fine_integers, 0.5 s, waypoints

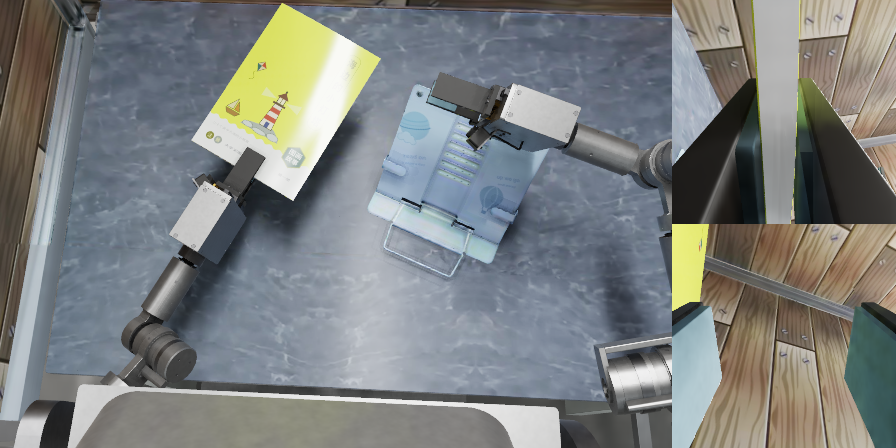R 483 -123 271, 29 95 10, -37 2 93, 46. L 429 126 151, 87 -47 13, -16 -3 99, 7. Camera 62 -11 957, 33 2 -94, 5 -100 0
48316,-12313,27067,-734,18348,19176,4569,42935,12650,15088,13367,7088,9619,666

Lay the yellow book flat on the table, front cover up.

48312,-12311,27079,-737,18346,19176,4538,52193,18439,10240,15374,9998,8632,0
